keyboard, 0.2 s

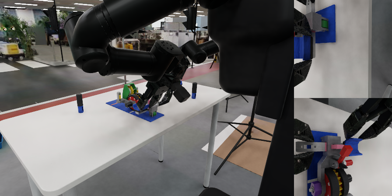R 58 355 909, -49 71 -51, -73 0 69, 22. L -10 336 804, -39 85 35, -69 -2 -72, 54. Camera 403, 0 34 94, 100 0 0

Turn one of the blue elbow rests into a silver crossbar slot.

R> x22 L> a2 f2 s2 e8 x41
